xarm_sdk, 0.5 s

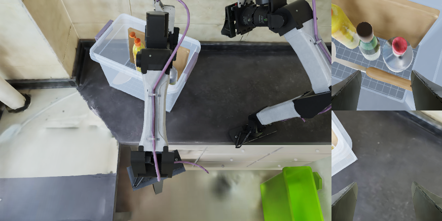R 316 -170 338, 77 14 -62, 18 -98 -1, 56. L 314 92 327, 75 -39 -54, -46 -89 0, 52. Camera -168 275 895, 40 -17 -90, -35 -94 2
right.set_servo_cartesian([316.2, -170.5, 338.2, -179.5, -51.9, 9.7])
right.set_gripper_position(547)
left.set_servo_cartesian([314.3, 91.8, 326.8, -179.7, -57.3, -27.6])
left.set_gripper_position(503)

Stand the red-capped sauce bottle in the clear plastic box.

right.set_servo_cartesian([316.4, -170.4, 338.2, -179.5, -52.0, 9.8])
right.set_gripper_position(553)
left.set_servo_cartesian([314.3, 94.0, 338.3, -180.0, -59.1, -26.3])
left.set_gripper_position(508)
